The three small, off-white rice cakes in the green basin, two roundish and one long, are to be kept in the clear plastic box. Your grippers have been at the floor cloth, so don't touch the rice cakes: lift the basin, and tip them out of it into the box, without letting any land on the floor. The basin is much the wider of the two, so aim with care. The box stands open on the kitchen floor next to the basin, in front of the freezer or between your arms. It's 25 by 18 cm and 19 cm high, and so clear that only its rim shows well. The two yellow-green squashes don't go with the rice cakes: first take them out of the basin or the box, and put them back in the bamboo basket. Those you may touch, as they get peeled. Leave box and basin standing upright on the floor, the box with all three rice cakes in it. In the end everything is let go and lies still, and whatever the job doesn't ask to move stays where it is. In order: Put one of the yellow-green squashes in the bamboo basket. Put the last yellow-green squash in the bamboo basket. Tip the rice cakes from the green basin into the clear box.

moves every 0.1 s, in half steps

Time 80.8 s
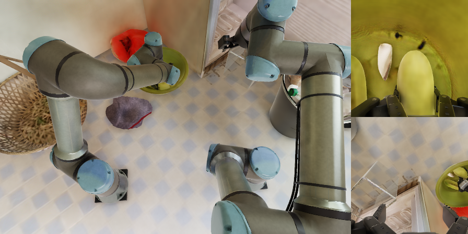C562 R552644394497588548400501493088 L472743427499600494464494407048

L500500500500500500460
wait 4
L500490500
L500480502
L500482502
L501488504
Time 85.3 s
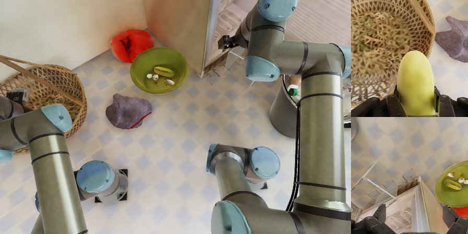C562 R552644394497588548400501493088 L375680336499597525600499507048

L489518435506466497490
L495508472502486498490
L501502494
hold
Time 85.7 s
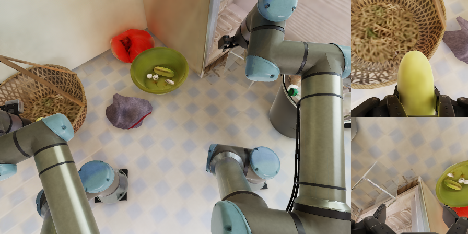C562 R552644394497588548400501493088 L374682330497596527598498518048

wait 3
L495502507
L482506525500496502490
L460512549500494502490
L439522571500490502490
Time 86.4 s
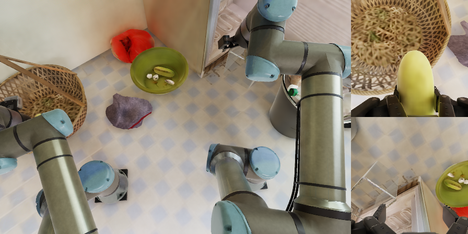C562 R552644394497588548400501493088 L370683335496596527598499520048

L421538586498490500490
L407552597498486502490
L394570597498486502490
L388586594501484504490
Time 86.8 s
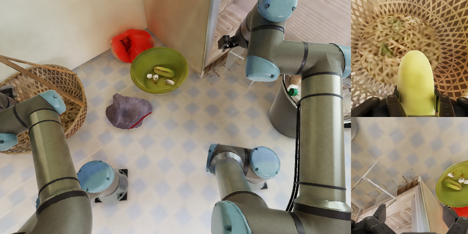C562 R552644394497588548400501493088 L352693353492596525596500528048

L386602582500484502490
L390612569498484502490
L399618551498486502490
L413612539498488502490
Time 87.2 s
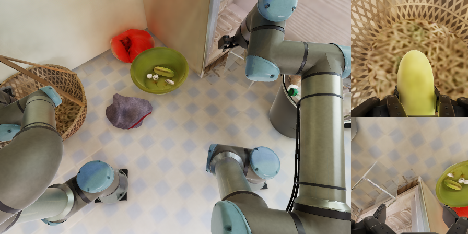C562 R552644394497588548400501493088 L333714365488596524593502537048

L429602524498490502490
L447582513498492500490
L466550506
L484522503
